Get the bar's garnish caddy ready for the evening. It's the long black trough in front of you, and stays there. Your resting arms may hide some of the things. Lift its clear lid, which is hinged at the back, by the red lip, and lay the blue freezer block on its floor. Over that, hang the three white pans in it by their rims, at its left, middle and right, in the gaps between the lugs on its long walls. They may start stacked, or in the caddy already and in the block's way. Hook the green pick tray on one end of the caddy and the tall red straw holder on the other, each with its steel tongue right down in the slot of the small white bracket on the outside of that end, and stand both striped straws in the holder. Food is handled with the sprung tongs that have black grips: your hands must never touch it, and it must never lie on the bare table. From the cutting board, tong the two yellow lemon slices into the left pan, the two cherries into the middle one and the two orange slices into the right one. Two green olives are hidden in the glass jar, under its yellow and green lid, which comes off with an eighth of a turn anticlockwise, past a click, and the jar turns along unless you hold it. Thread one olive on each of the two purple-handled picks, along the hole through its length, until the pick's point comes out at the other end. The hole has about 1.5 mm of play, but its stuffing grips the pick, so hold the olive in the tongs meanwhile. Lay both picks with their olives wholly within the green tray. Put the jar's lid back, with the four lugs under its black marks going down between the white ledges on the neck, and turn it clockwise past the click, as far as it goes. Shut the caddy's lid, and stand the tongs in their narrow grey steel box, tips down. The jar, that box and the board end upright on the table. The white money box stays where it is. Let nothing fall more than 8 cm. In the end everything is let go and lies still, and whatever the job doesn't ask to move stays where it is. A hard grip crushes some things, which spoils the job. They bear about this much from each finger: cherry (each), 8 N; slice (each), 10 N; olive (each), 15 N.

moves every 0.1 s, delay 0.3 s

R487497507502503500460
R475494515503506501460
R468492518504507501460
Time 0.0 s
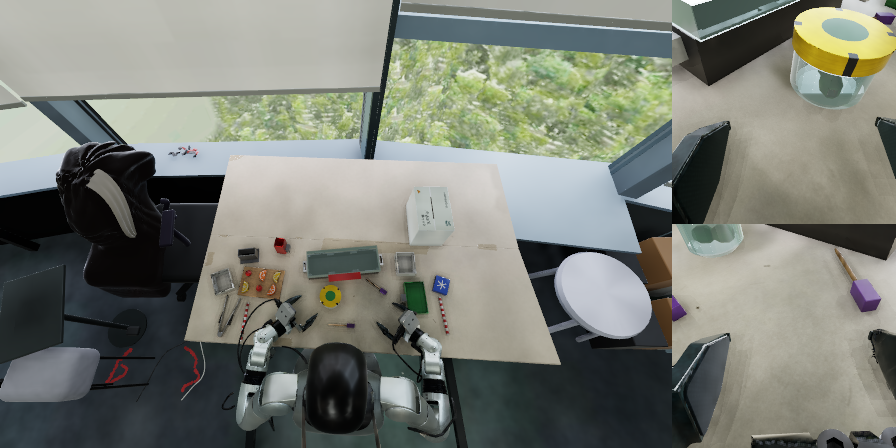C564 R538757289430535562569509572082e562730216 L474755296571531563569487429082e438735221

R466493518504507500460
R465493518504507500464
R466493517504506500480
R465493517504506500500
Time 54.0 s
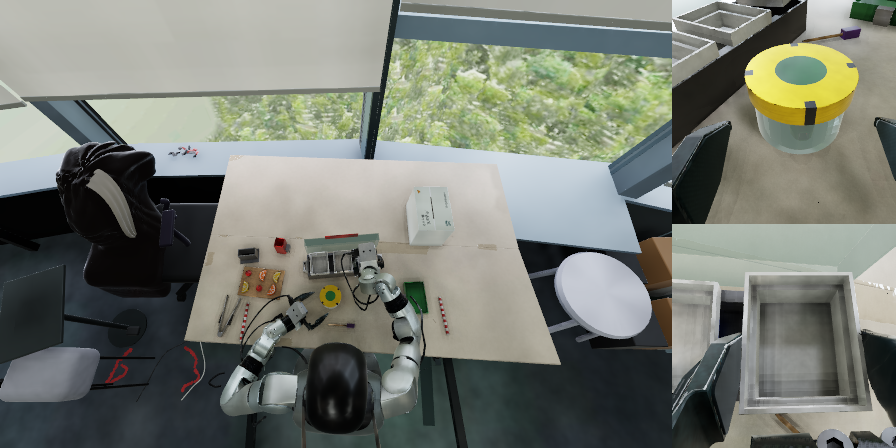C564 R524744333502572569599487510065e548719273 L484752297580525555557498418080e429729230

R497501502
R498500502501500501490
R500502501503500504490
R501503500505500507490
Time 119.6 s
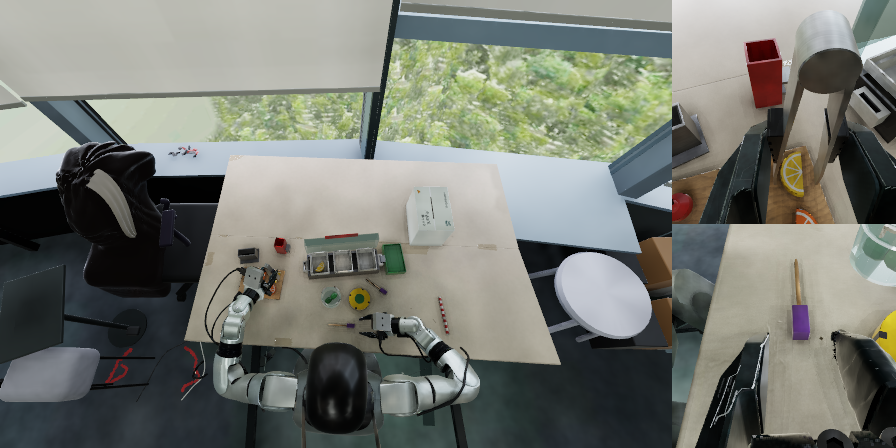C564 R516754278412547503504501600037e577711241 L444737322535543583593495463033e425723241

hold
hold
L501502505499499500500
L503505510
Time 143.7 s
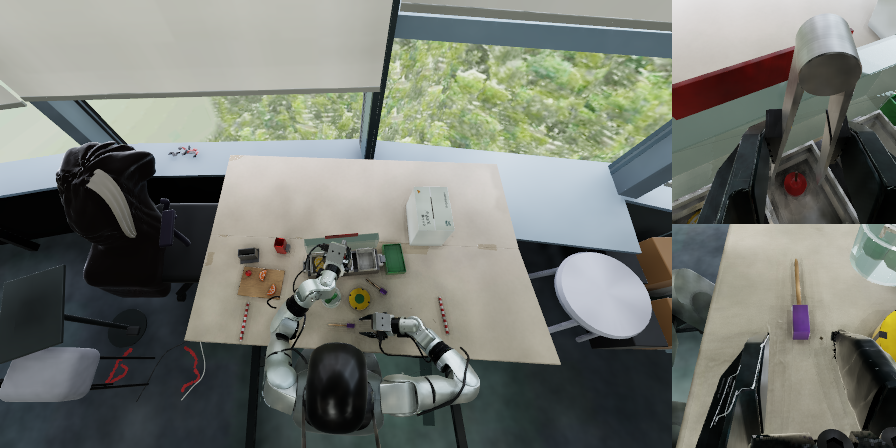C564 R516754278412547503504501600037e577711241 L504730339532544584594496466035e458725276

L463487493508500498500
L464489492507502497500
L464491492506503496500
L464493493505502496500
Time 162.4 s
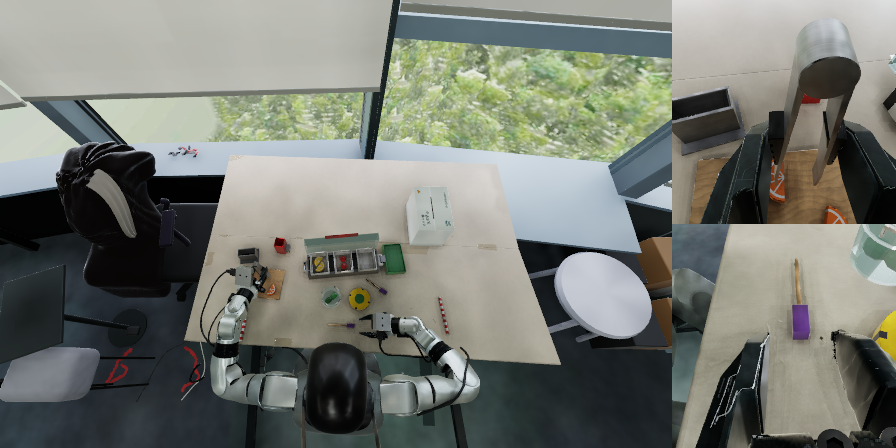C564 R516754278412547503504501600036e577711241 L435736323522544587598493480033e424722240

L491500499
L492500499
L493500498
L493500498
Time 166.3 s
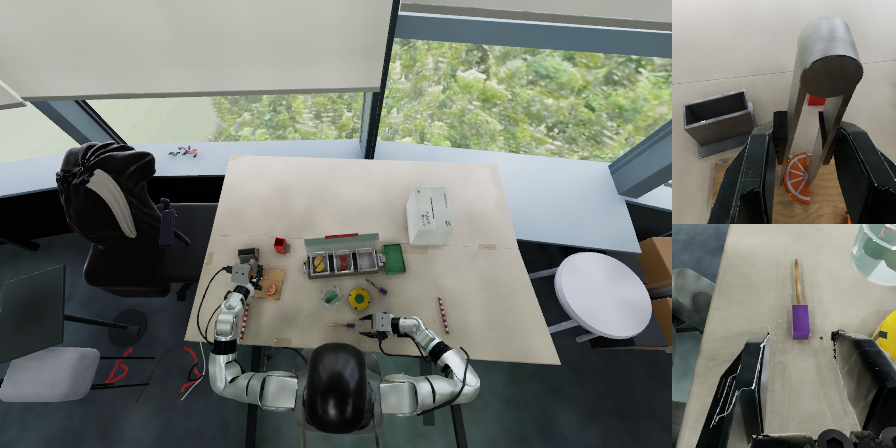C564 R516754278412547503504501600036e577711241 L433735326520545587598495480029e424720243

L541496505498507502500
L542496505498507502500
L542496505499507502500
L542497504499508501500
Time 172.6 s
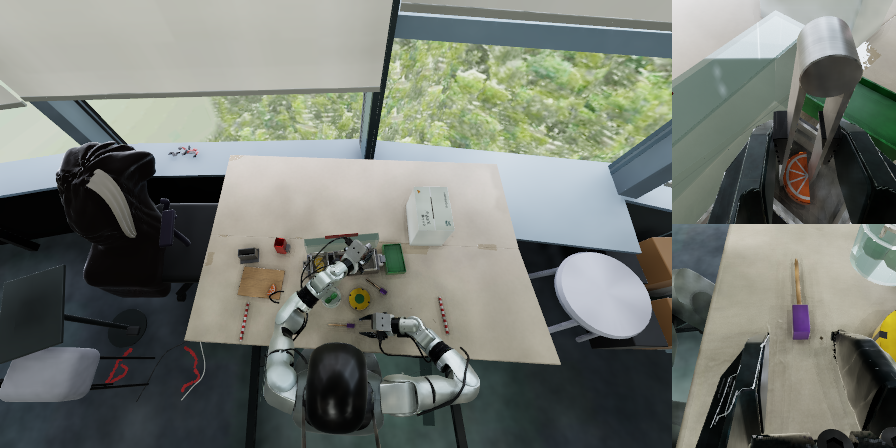C564 R516754278412547503504501600036e577711241 L525738339566544561569495428029e464719280

hold
L499502500
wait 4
L499501500500500500514
hold
L500501499500500500495
L500498500501500500495
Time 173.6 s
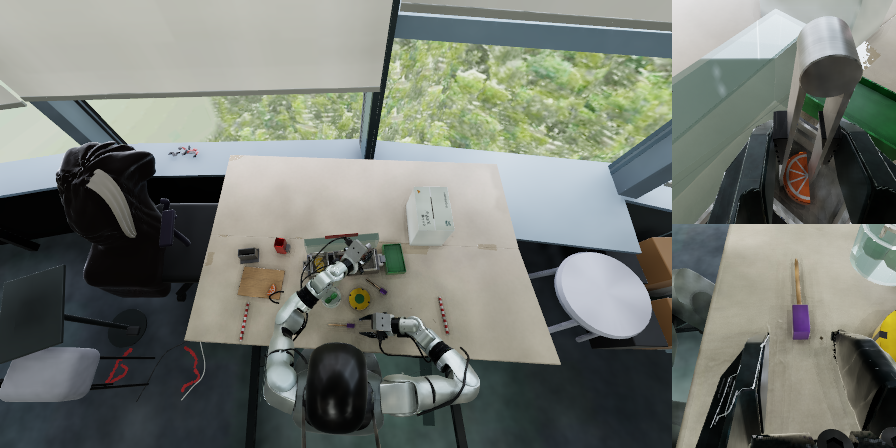C564 R516754278412547503504501600036e577711241 L525738339567543561569495428032e464719279

L501497500501500500495
L501498500501500500495
L501498500501500500495
L502498500501500499495
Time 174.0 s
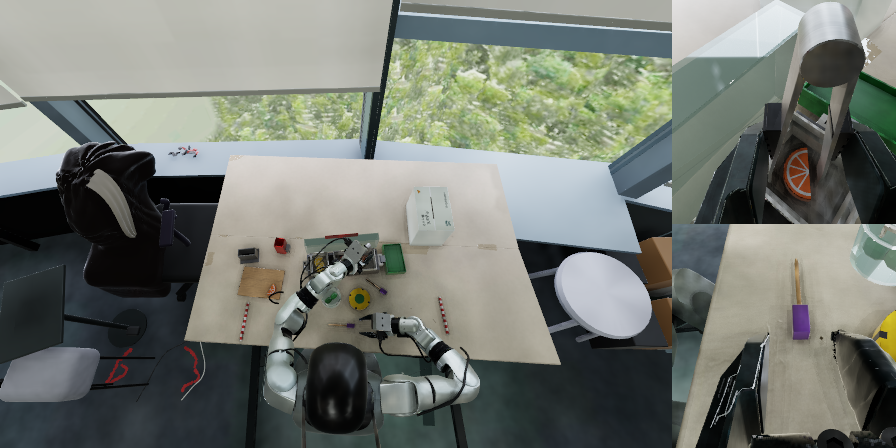C564 R516754278412547503504501600036e577711241 L525739338566544560569494428037e463720279

L502498500500500499495
L501498500500500499495
L500490500500500500509
L500481500
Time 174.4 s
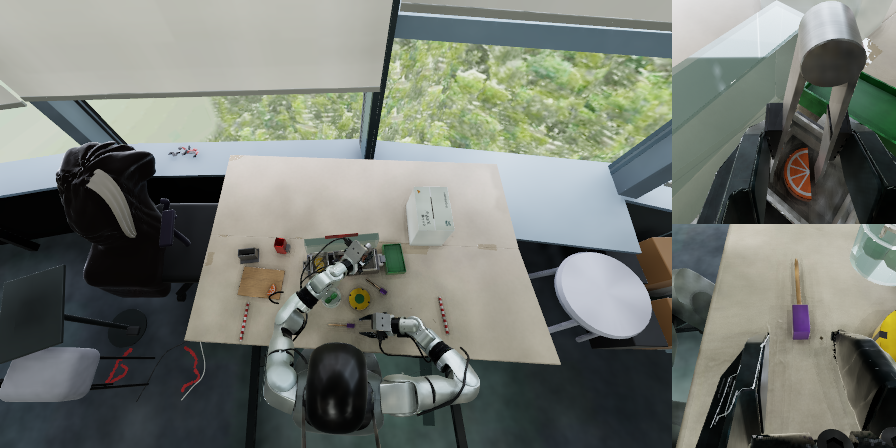C564 R516754278412547503504501600036e577711241 L525739338566544561569495428034e463720279

L500475500
L500475500
L500484500
L500493500
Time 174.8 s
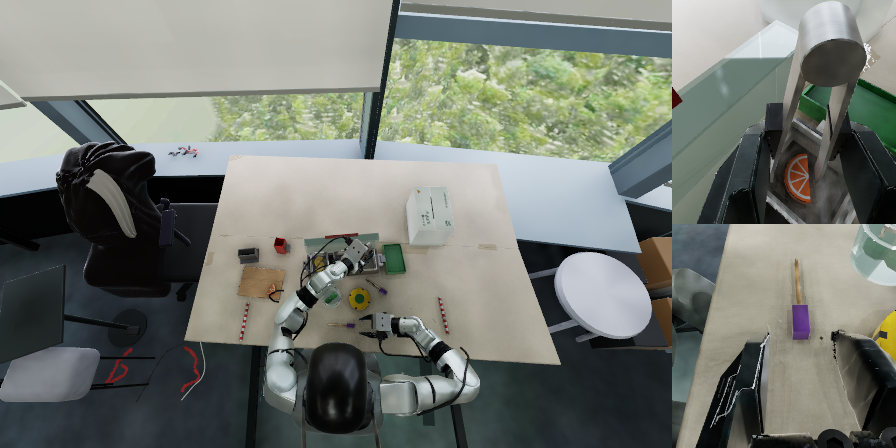C564 R516754278412547503504501600036e577711241 L525735338566544561569496428035e463718280

L499498500
hold
hold
L500498500
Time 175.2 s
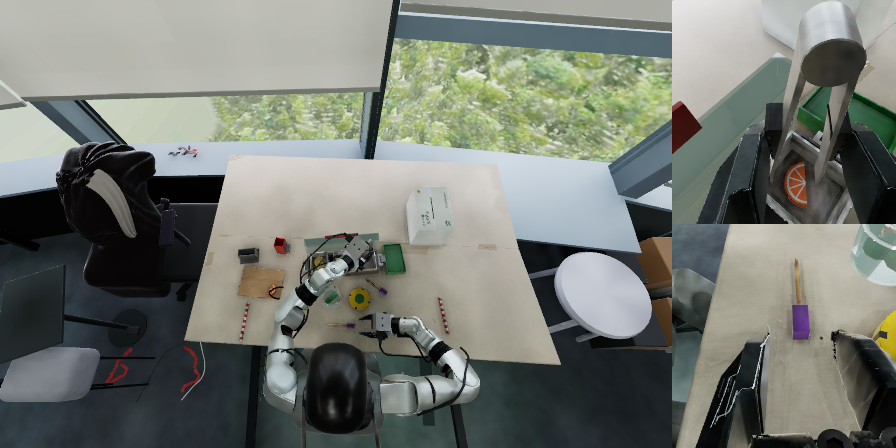C564 R516754278412547503504501600036e577711241 L525730339566544561569496428035e464716281

hold
hold
hold
hold
hold
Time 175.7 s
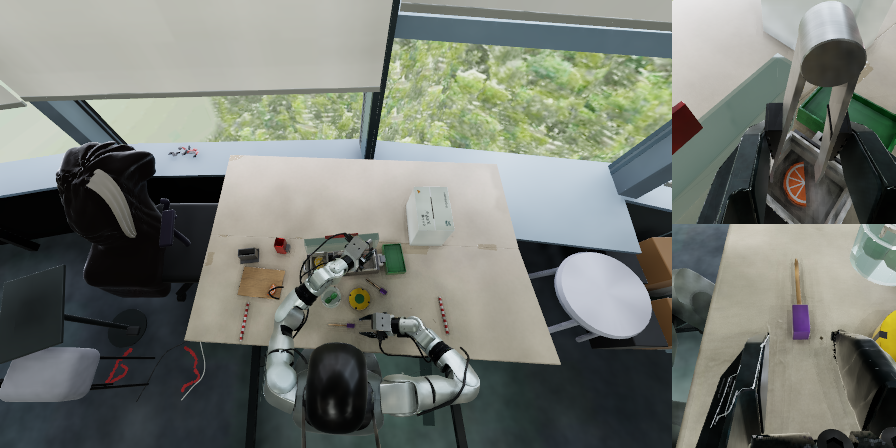C564 R516754278412547503504501600036e577711241 L525730338566544561569495428035e463716281

L500494495500500500505
L500488490
L487488485503501501500
L473493484505501502500
L465496483507502503500
L467496481506502502500
L467497481505501501500
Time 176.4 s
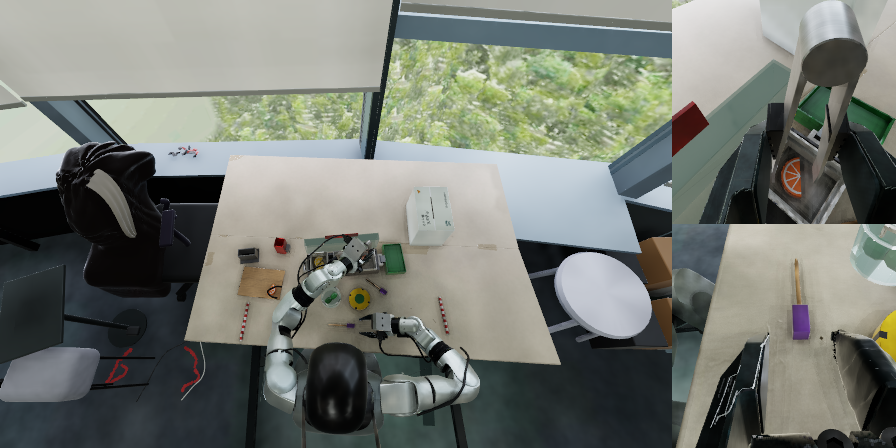C564 R516754278412547503504501600036e577711241 L522726336566543562570497428033e460716281

L467498482504501501500
L466498483503499500500
L465499484502498500500
L465500484501498499500
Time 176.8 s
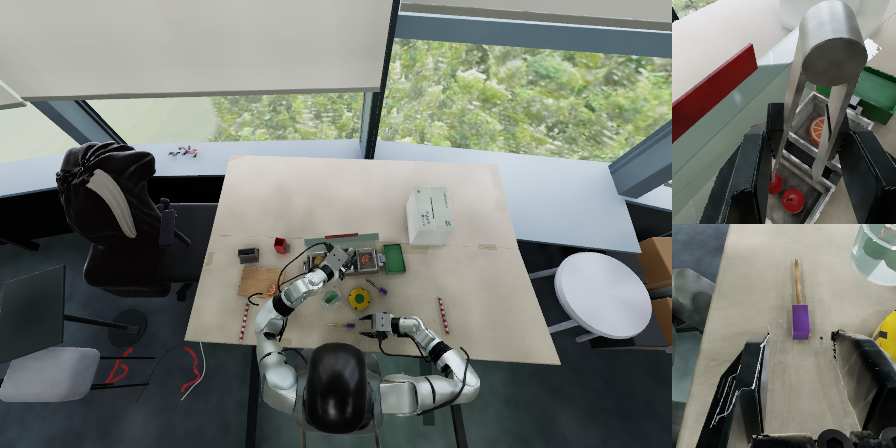C564 R516754278412547503504501600036e577711241 L508726331564541565569505428033e447719275

L464501485500496499500
L464501486500495498500
L464501486500495498500
L462502487500494498500
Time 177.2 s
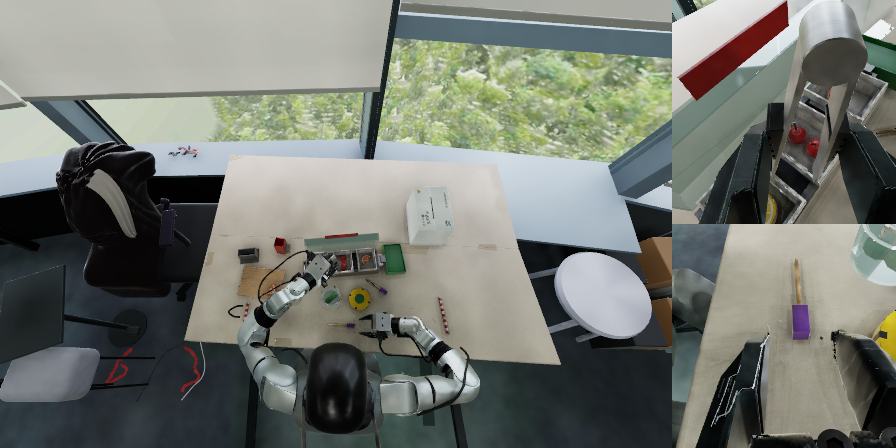C564 R516754278412547503504501600036e577711241 L494727325562541567571507430033e436720267

L462502488500494497500
L462501489500493497500
L461501489500492497500
L461502489500492497500
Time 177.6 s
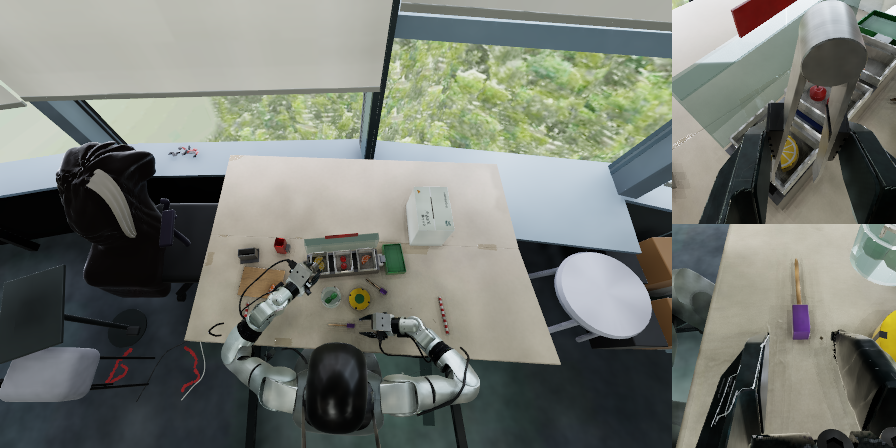C564 R516754278412547503504501600036e577711241 L480729320557542570576505435033e428720256

L460503489499492498500
L459503490500491498500
L457505490500489499500e500502471
L459505492499489499500
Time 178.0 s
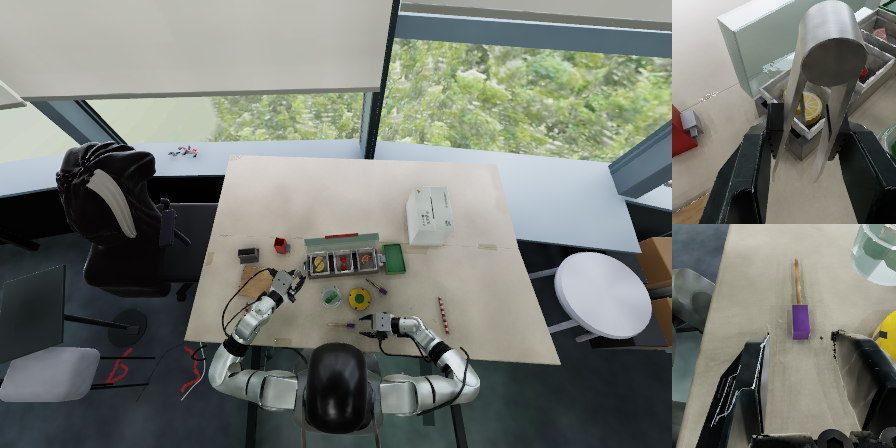C564 R516754278412547503504501600036e577711241 L467732315552543574581500442033e423718244

L469503495500492500500
L473506495498493500500
L475508494498493499500
L476508494498493499500
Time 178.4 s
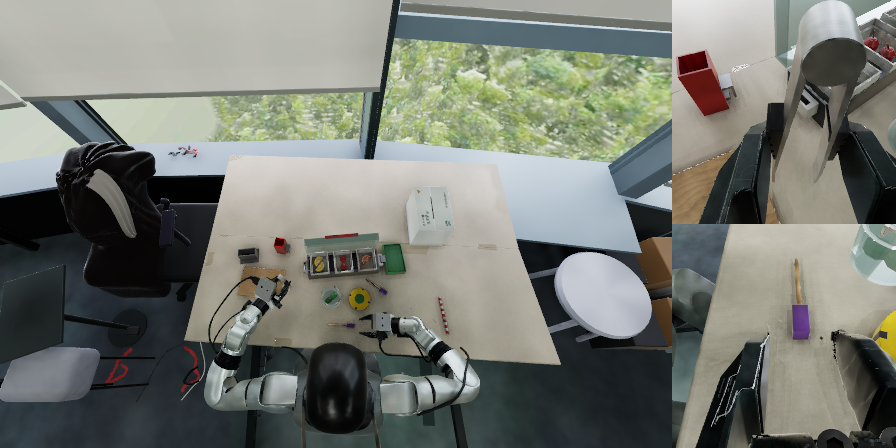C564 R516754278412547503504501600036e577711241 L455733312546542578587497450033e422718234

L479507495498494500500
L482507496498494500500
L484507495498495500500
L485507495498496500500
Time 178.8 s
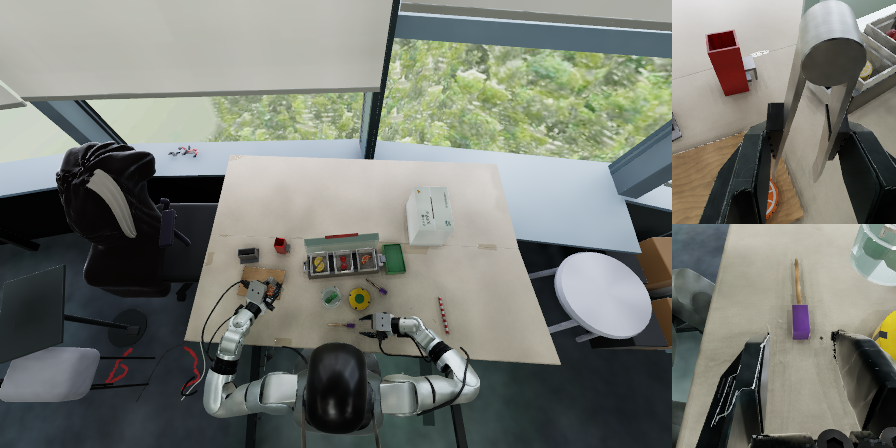C564 R516754278412547503504501600036e577711241 L449735311542542580590495456033e422719230

L485507496498496500500
L486507496498496500500
L486507495497496500500
L489506496498497501500
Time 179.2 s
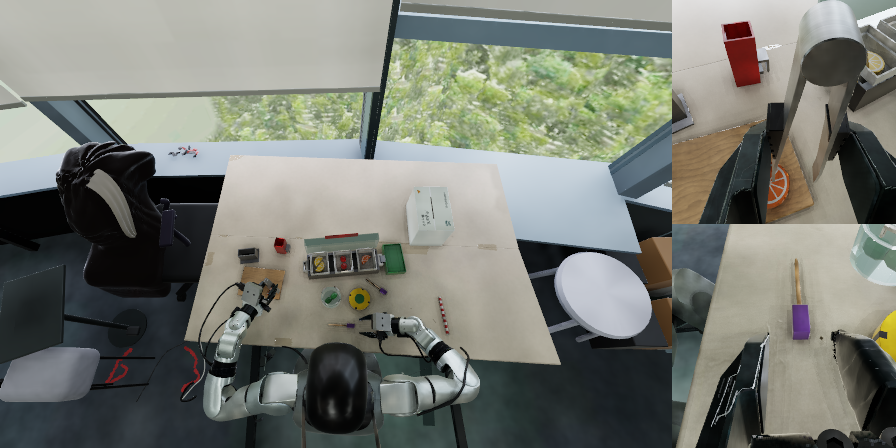C564 R516754278412547503504501600036e577711241 L445736310539542582591494459033e423719228

L491506497498497501500
L493505497
L494506497
L494506497
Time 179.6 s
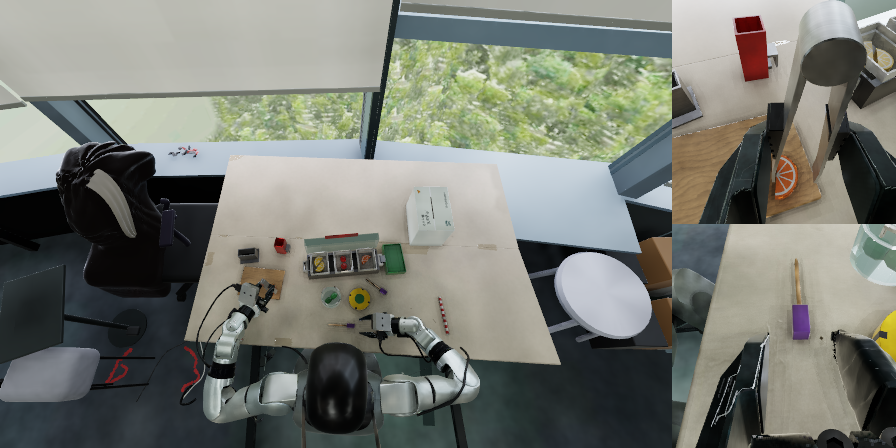C564 R516754278412547503504501600036e577711241 L443736309538543582592493461033e423719227

L495506497
L496504498
L497502499
L497501499
hold
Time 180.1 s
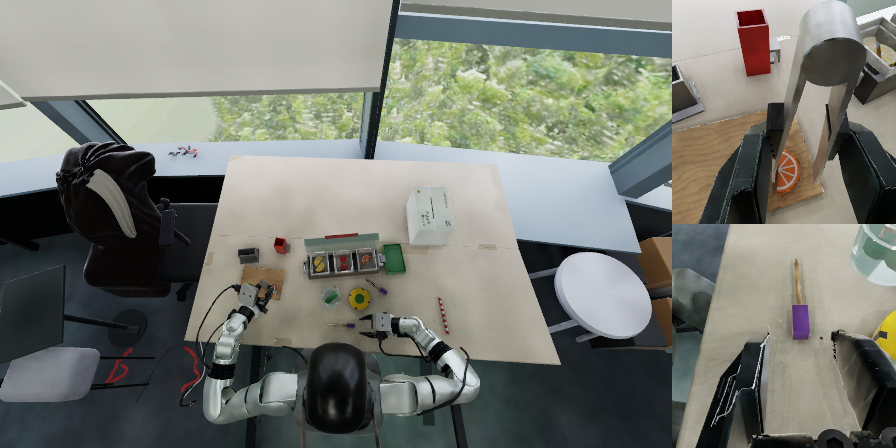C564 R516754278412547503504501600036e577711241 L442737309537544582592493462033e423718227

hold
hold
hold
L502502505500504500500
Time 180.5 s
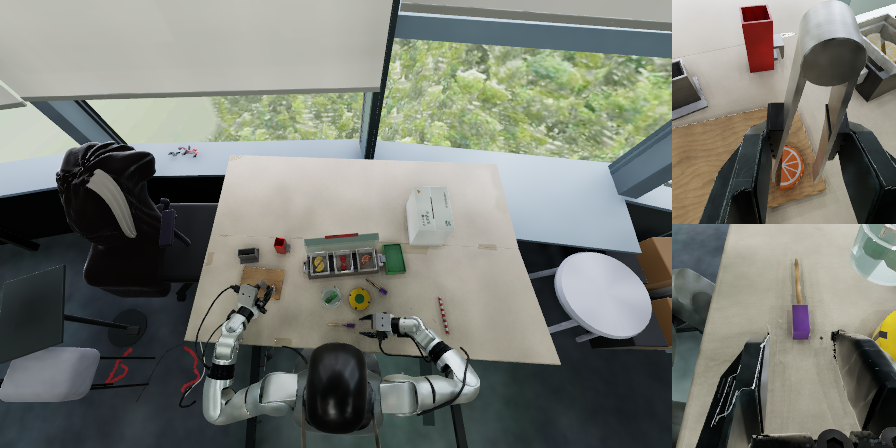C564 R516754278412547503504501600036e577711241 L441738309536544582593493463033e423718227

L504504510500507500500
L504507508499506500500
L502510502499503500500
L502511499
L502511500
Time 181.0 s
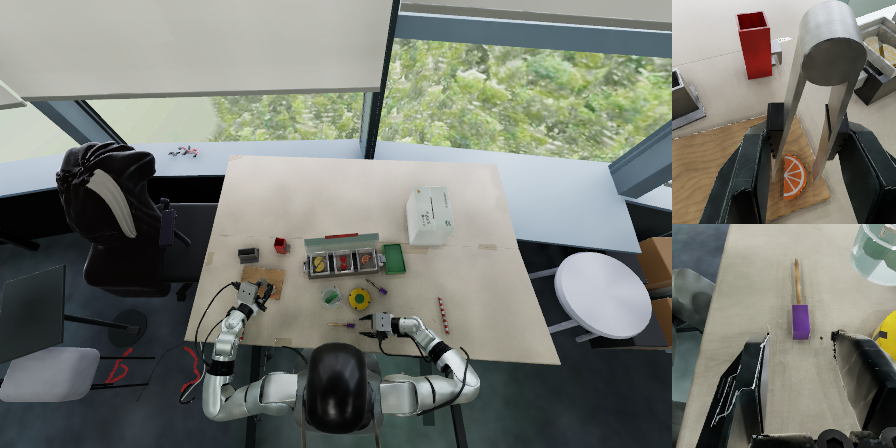C564 R516754278412547503504501600036e577711241 L442738311539544581591494459033e422718229

L502512499
L502510500
L502506500
L502504500
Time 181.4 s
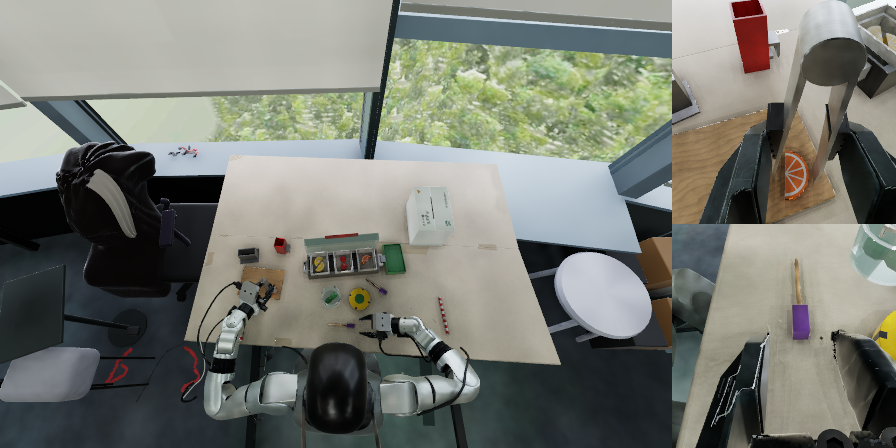C564 R516754278412547503504501600036e577711241 L442741311540544580591494458033e423719229

L502502500
L502501500
L502501500500500499490
L502501500
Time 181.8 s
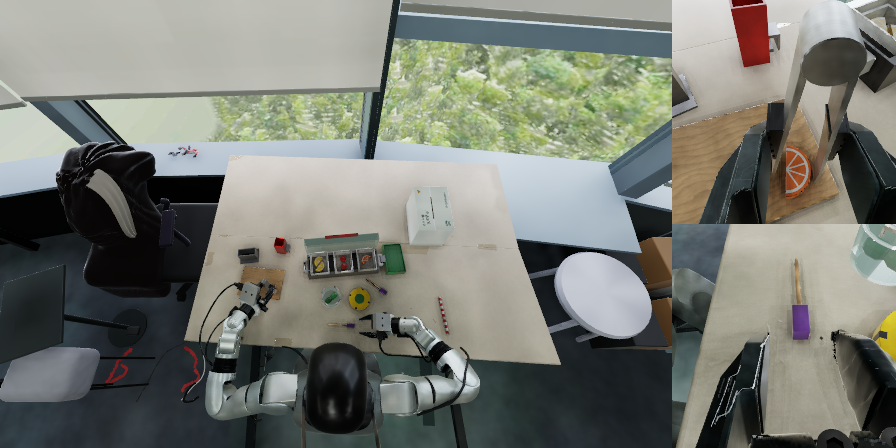C564 R516754278412547503504501600036e577711241 L442743311540544580591494458033e423720229

L502501500499501499492
L502501500499501500494
L501501500499500500494
L501501499500500500494
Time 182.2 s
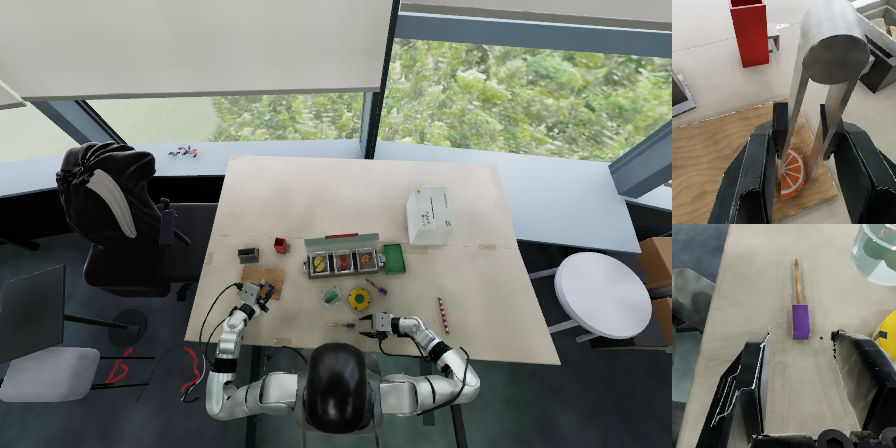C564 R516754278412547503504501600036e577711241 L442743311540544580591494458029e423720229

L501486499500500500504
L501471499
L501473500
L501484501
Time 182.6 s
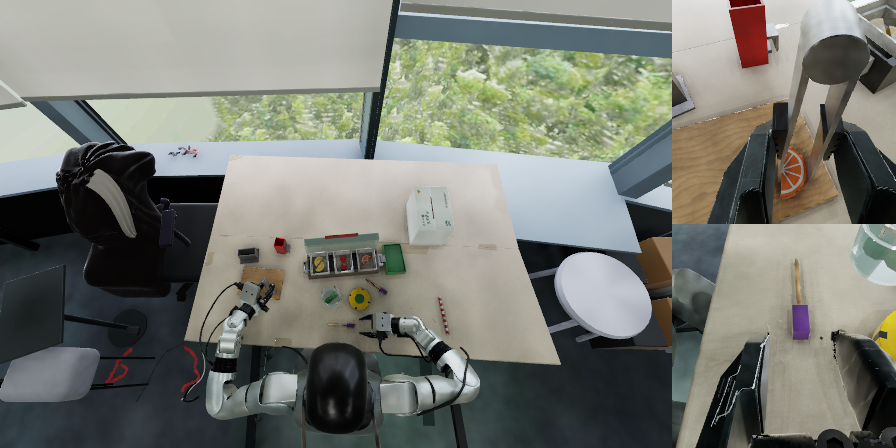C564 R516754278412547503504501600036e577711241 L442743311540544580590494458029e423720229

L510485503500501500500
L519477507
L531479509500504501500
L537487509499504501500
